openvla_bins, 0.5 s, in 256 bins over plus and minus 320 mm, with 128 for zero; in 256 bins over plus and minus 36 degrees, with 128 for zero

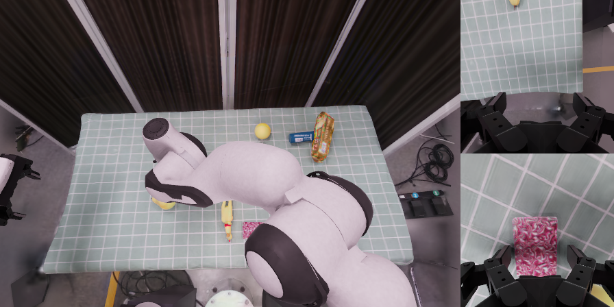R -186 75 923, 0 42 91, 47 80 -37, 72. L -479 101 593, 0 40 92, -9 91 -40, 85. Camera 889, 0 -41 -91

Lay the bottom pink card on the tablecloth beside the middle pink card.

128 128 128 128 128 127 216 128 128 128 128 128 128 255
